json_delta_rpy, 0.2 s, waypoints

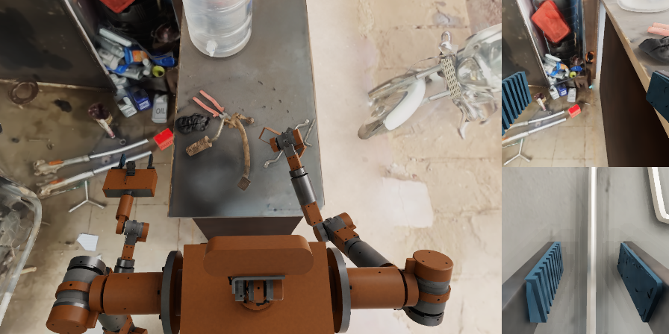R 546 -151 16, 43 -26 -87, -51 -86 0, 41. L 460 401 79, 92 2 -39, 0 -100 -3, 88. Camera -9 14 1246, 34 -2 -94, -2 -100 1

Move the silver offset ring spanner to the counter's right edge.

{"right": {"position": {"x": -1.9, "y": 0.1, "z": -0.1}, "rotation": {"roll": 0.1, "pitch": 0.4, "yaw": -0.1}, "grip": 0.45}, "left": {"position": {"x": -1.5, "y": -0.3, "z": -1.8}, "rotation": {"roll": 0.0, "pitch": 0.1, "yaw": 0.0}}}
